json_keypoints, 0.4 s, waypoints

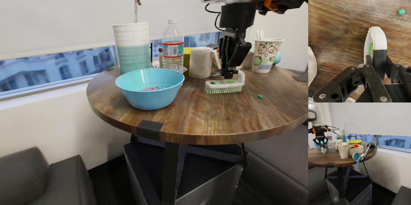R 424 97 56, 0 0 -100, -80 60 0, 20. Camera 197 490 193, 74 -48 -47, -57 -82 -6
{"arm": {"points": [424.0, 97.3, 175.8, 440.3, 85.1, 55.9, 408.1, 109.2, 55.8]}}

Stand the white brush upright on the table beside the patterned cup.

{"arm": {"points": [424.2, 94.3, 193.7, 431.9, 88.7, 73.7, 415.5, 100.7, 73.8]}}
